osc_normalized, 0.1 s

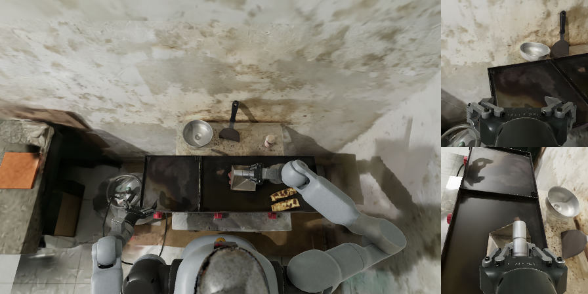R 411 -96 179, 24 56 -79, 96 -3 27, 27. L 298 341 180, 79 -23 -57, -26 -97 2, 102. Camera 74 30 1326, 38 -1 -93, 1 -100 2

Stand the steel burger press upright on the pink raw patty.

[-0.001, 0.002, -0.001, 0.000, 0.000, 0.000, 0.18, 0.000, 0.000, 0.000, 0.000, 0.000, 0.000, -1.00]
